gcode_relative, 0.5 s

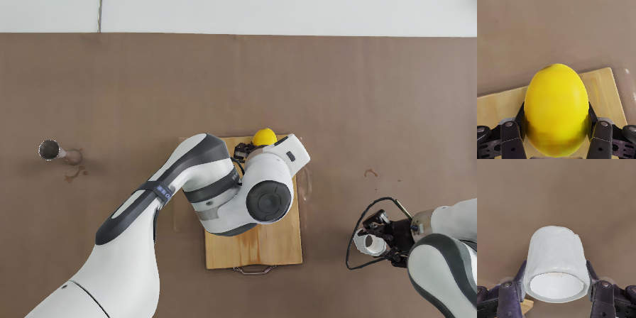R 372 -321 40, -21 32 -92, -83 -56 -1, 59. L 607 -65 41, 40 -7 -91, -17 -98 0, 60. Camera 462 12 856, 14 -2 -99, 0 -100 2

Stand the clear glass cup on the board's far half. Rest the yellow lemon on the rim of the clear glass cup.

T1 G91 G1 X14.0 Y23.5 Z51.0 A0.0 B0.0 C-3.2 S19.4
T2 G91 G1 X-9.4 Y19.1 Z58.1 A0.0 B0.1 C-4.9 S19.5
